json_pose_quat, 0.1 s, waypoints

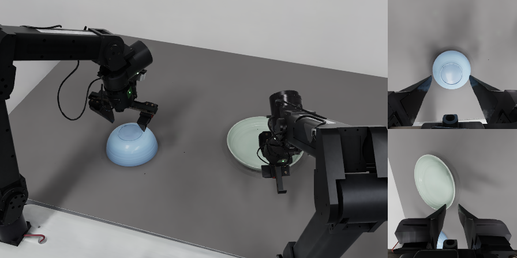R 297 -190 74, 45 20 -87, -82 -30 -49, 27. L 316 163 88, 20 0 -98, -8 -100 -1, 84. Camera -414 -226 803, 71 21 -67, 29 -96 0
{"right": {"position": [0.297, -0.190, 0.074], "rotation": [0.217, -0.794, 0.551, -0.134], "gripper": 0.027}, "left": {"position": [0.316, 0.163, 0.088], "rotation": [0.003, -0.994, 0.041, -0.101], "gripper": 0.084}}

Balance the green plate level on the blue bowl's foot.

{"right": {"position": [0.293, -0.202, 0.067], "rotation": [0.194, -0.792, 0.563, -0.136], "gripper": 0.028}, "left": {"position": [0.316, 0.164, 0.092], "rotation": [0.002, -0.994, 0.041, -0.101]}}
